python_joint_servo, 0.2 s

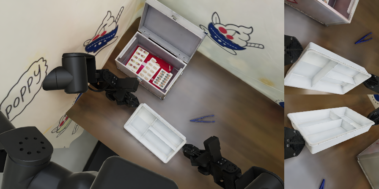R joints 67 -113 -17 -132 -76 7 -1, 251 -135 70, 10 61 -79, 82 -50 -28, 0. L joints -39 68 -66 -125 40 41 -33, 307 125 74, 0 -61 -79, -96 -21 16, 0. Camera 174 24 1085, 18 10 -98, 48 -88 0
right.servo_j([1.170, -1.980, -0.305, -2.306, -1.326, 0.127, -0.020])
right.gripper.move(0.000)
left.servo_j([-0.686, 1.193, -1.145, -2.183, 0.697, 0.715, -0.575])
left.gripper.move(0.000)

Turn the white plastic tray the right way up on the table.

right.servo_j([1.269, -2.061, -0.344, -2.325, -1.266, 0.106, -0.218])
left.servo_j([-0.642, 1.164, -1.184, -2.099, 0.602, 0.565, -0.581])
